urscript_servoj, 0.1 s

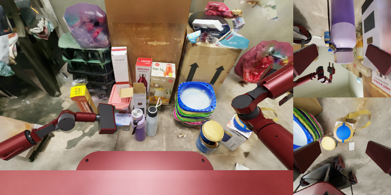R joints 160 -92 -43 -90 -65 129 -39, 495 -557 453, 0 0 -100, -55 -84 0, 85. L joints -104 -66 144 -105 -55 37 -145, 501 110 258, 24 -85 -48, 96 27 1, 92. Torso joints 37. Base. Camera 91 -2 928, 65 -1 -76, 0 -100 1
servoj([2.8007, -1.5991, -0.7441, -1.5758, -1.1344, 2.2555, -0.6754]) # right
rq_move(19) # right
servoj([-1.8122, -1.1443, 2.5052, -1.8284, -0.9680, 0.6394, -2.5307]) # left
rq_move(0) # left
set_torso([0.037])
set_base([0.000, 0.000, 0.0000])

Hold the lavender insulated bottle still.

rq_move(22) # right
servoj([-1.8154, -1.1780, 2.5178, -1.7646, -0.9744, 0.6161, -2.4909]) # left
set_base([0.000, 0.000, 0.0006])
